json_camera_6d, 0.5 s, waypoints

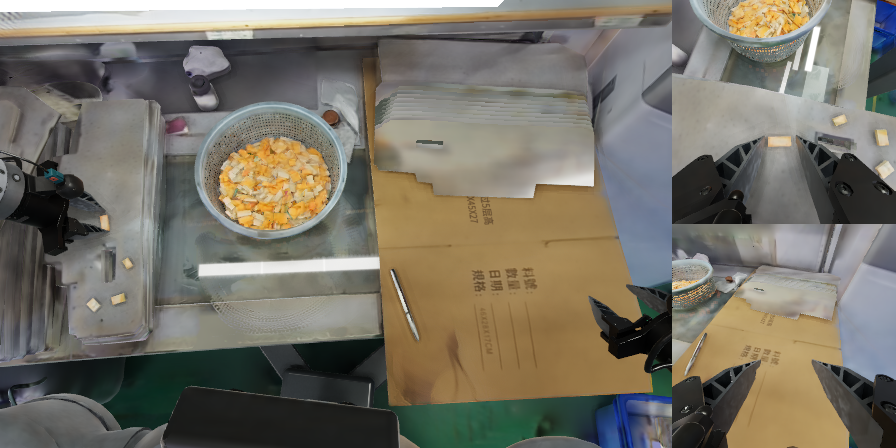R 400 103 656, -19 -41 89, 96 -26 8, 59. L -382 -3 733, 32 21 92, 30 90 -31, 36. Camera 824, 0 -33 -94
{"right": {"position": [0.400, 0.103, 0.656], "rotation": [-0.198, -0.873, -0.445, 0.961, -0.262, 0.085], "gripper": 0.059}, "left": {"position": [-0.382, -0.003, 0.733], "rotation": [0.898, -0.376, -0.228, 0.297, 0.902, -0.315], "gripper": 0.036}}

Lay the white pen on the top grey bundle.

{"right": {"position": [0.399, 0.103, 0.656], "rotation": [-0.198, -0.873, -0.446, 0.961, -0.262, 0.086], "gripper": 0.060}, "left": {"position": [-0.302, 0.006, 0.698], "rotation": [0.925, -0.285, -0.250, 0.198, 0.926, -0.320], "gripper": 0.019}}
